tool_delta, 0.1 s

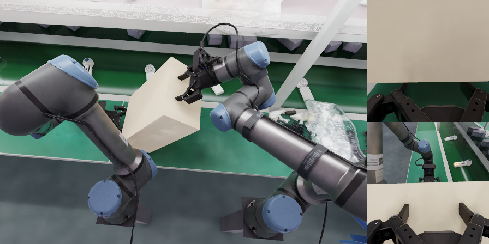R -9 648 473, -77 64 6, 8 0 100, 88. L -233 955 489, 96 28 -8, -8 0 -100, 88. Camera 1015, 2 89 46, 100 -2 0

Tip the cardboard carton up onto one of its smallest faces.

R503500505500500500500 L488499492500500500500
